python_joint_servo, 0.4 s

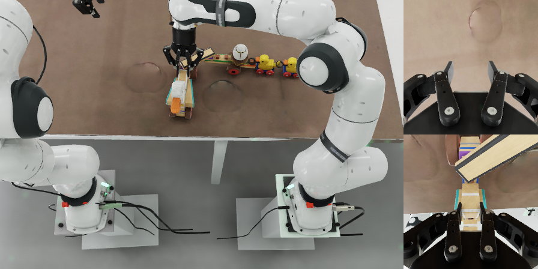R joints 3 30 47 -92 3 95 55, 360 49 116, -50 4 -87, -10 -99 1, 32. L joints 2 -12 -9 -109 -14 97 96, 487 311 285, -4 -21 -98, -99 14 1, 56. Camera -275 -21 1153, 36 0 -93, 1 -100 0
right.servo_j([0.056, 0.523, 0.816, -1.606, 0.051, 1.662, 0.960])
right.gripper.move(0.032)
left.servo_j([0.031, -0.208, -0.161, -1.910, -0.252, 1.686, 1.677])
left.gripper.move(0.056)

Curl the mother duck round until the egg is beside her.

right.servo_j([0.074, 0.533, 0.821, -1.582, -0.019, 1.575, 0.799])
right.gripper.move(0.000)
